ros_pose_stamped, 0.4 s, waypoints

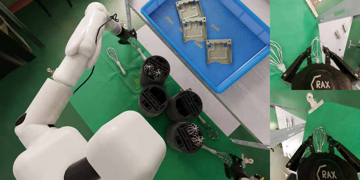R 515 -486 50, 34 6 -94, -87 -34 -34, 48. L 594 412 47, 39 -7 -92, 90 -17 40, 47. Camera 240 -7 1109, 14 15 -98, 75 -66 0
right_pose: {position: {x: 0.5152, y: -0.4861, z: 0.0501}, orientation: {x: -0.810, y: 0.559, z: -0.125, w: 0.126}}
right_gripper: {position: 0.0484}
left_pose: {position: {x: 0.5941, y: 0.4123, z: 0.0472}, orientation: {x: 0.754, y: 0.625, z: 0.132, w: 0.154}}
left_gripper: {position: 0.0469}

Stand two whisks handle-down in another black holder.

right_pose: {position: {x: 0.5588, y: -0.4135, z: 0.1315}, orientation: {x: -0.762, y: 0.570, z: -0.132, w: 0.277}}
right_gripper: {position: 0.0374}
left_pose: {position: {x: 0.5941, y: 0.4083, z: 0.1296}, orientation: {x: 0.825, y: 0.453, z: 0.166, w: 0.294}}
left_gripper: {position: 0.0357}
